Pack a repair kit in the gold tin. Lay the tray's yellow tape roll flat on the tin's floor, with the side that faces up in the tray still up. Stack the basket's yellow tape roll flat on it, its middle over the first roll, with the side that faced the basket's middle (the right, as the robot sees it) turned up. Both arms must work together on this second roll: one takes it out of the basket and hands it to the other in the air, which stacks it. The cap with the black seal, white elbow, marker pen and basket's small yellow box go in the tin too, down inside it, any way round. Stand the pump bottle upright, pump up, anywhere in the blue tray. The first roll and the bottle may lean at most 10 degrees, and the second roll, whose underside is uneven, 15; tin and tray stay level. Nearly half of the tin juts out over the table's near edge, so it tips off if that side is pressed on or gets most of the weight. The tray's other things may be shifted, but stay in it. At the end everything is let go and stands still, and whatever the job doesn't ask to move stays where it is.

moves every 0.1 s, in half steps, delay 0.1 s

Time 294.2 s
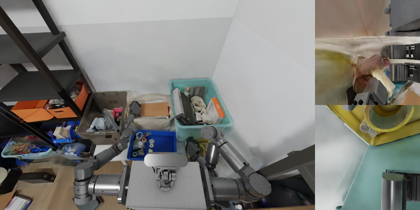C548 R577760359579554531528513405121e582674345 L426764470439574527502467594020e427715345

L499504503
L498502501
L498502501500500500495
L502502499500500500495
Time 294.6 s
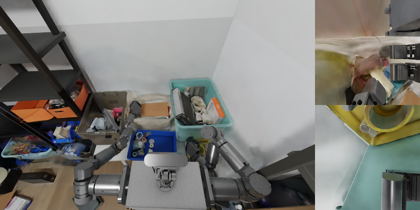C548 R577760359579554531528513405121e582674345 L426764471439574528502467594022e426714346

hold
hold
L500502500500500500493
L500502500500500500493
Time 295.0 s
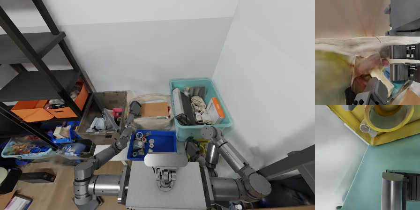C548 R577760359579554531528513405121e582674345 L426764471439574528502467594015e426714346

hold
hold
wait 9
L501500497
hold
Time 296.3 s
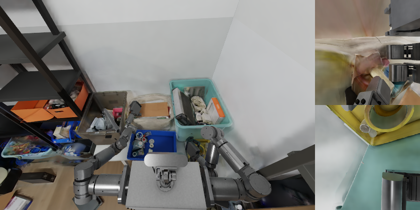C548 R577760359579554531528513405121e582674345 L426764470439574528502467594011e426714346

hold
hold
L501500502
hold
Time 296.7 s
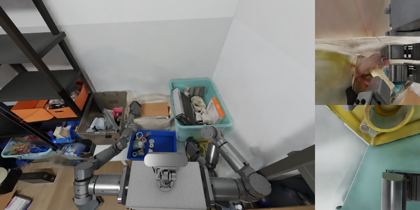C548 R577760359579554531528513405121e582674345 L426764470439574528502467594011e426714345

L502498504
L503500501
L501500497
L501500497
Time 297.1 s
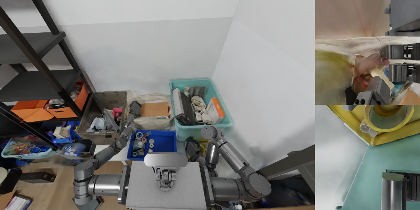C548 R577760359579554531528513405121e582674345 L426764471439574528502467594012e426713346

L501500497
hold
L501500502
hold
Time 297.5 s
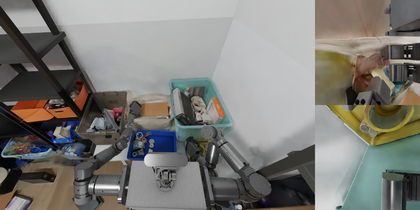C548 R577760359579554531528513405121e582674345 L426764470438574528502467594012e427714345

L503500501
hold
L502500499
L501500497
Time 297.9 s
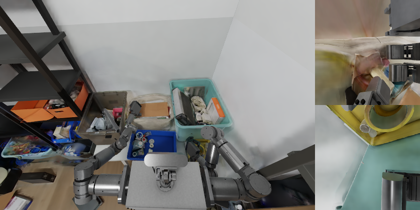C548 R577760359579554531528513405121e582674345 L426764471438574528502467594012e426713346

L501500497
L502500499
L501500502
L503500501
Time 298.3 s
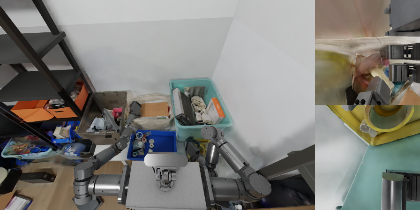C548 R577760359579554531528513405121e582674345 L426764470438574528502467594012e427714345

L503498501
hold
L502500499
L501500497
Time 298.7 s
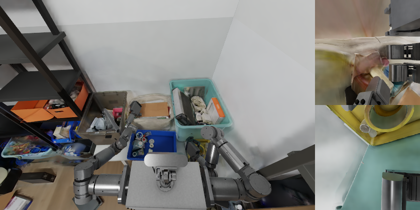C548 R577760359579554531528513405121e582674345 L427764471438574527502467594012e426713346

hold
hold
L503500501
hold
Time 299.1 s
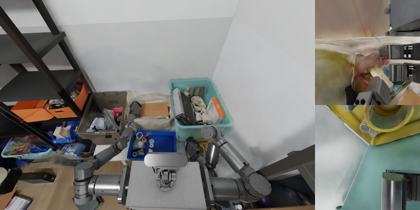C548 R577760359579554531528513405121e582674345 L427764470438574528502467594012e427714346

L501500502
hold
hold
hold
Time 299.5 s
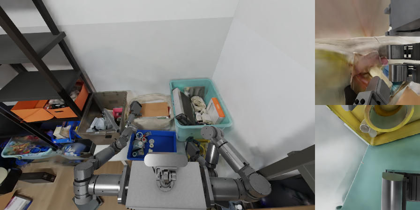C548 R577760359579554531528513405121e582674345 L427764471438574528502467594012e426713346

hold
L504488496499500498514
L507478492496498497514
L510484484494494501513
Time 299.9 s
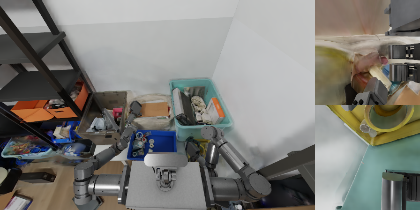C548 R577760359579554531528513405121e582674345 L428763470440576526501468595020e428715344

L509488482492492497508
L509492482491492496500
L505492484493492499500
L504494491496496500500
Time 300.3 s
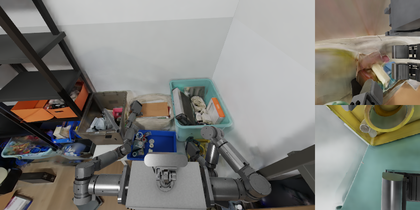C548 R577760359579554531528513405121e582674345 L429761467441578519496474596030e434719339

L504496491495496498506
L504496489495494498506
L505496488495494498500
L505496488495494498500
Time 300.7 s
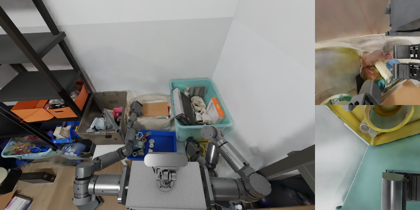C548 R577760359579554531528513405121e582674345 L430761465441580513492478597034e436719337

L502494490496496500500
L503496492496496497500
L501496493497496499500
L503496492497496499500
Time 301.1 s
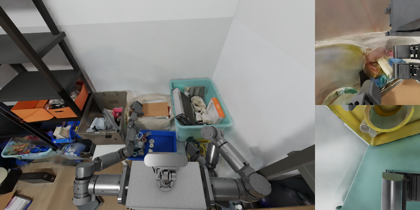C548 R577760359579554531528513405121e582674345 L431761462442581507488483598034e438719336

L500496496
L501498497499498498500
L500498496
L500498496497496499500
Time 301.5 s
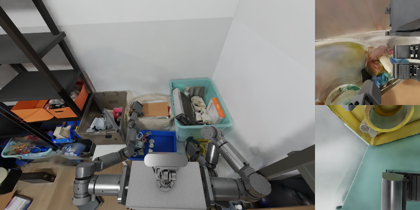C548 R577760359579554531528513405121e582674345 L432761461443582505486485598035e440719335

L500498496
L501496497
L500496496499498498500
L500498496
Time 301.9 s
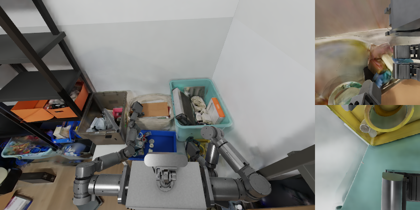C548 R577760359579554531528513405121e582674345 L432762460443582502484487598035e441718335

L501498497498498501500
L500498496497496499500
L500498496
L500498496499498498500
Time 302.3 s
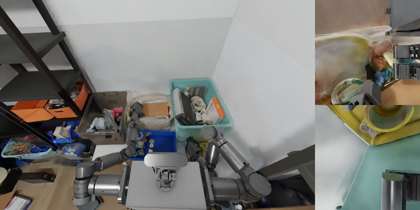C548 R577760359579554531528513405121e582674345 L433763459444583499483489598035e443717335

L500498496
L501498497500498500500
hold
L499496498
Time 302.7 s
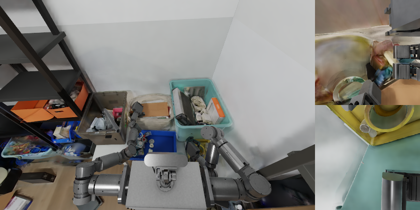C548 R577760359579554531528513405121e582674345 L434763458445584498482490598035e444717335

L497496499
L497496499
hold
hold
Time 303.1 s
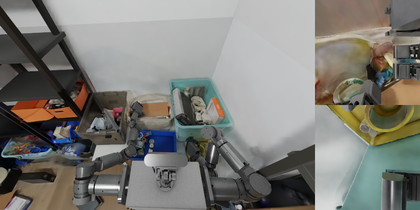C548 R577760359579554531528513405121e582674345 L433762459444583498481489598035e444717335

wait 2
L496500502
L494502501
L494502501498498501500
L494502501
L494502501
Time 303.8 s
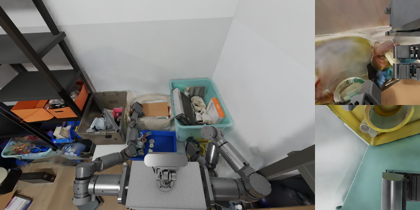C548 R577760359579554531528513405121e582674345 L433763458445583498481490598035e444716335

L494502501
L496500500
L496500500
L496500500
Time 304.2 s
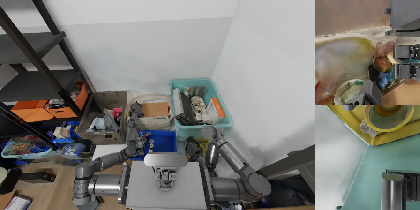C548 R577760359579554531528513405121e582674345 L431763458444583497481490598035e443716335

L498502501
L500504500
L502506499
L498504501
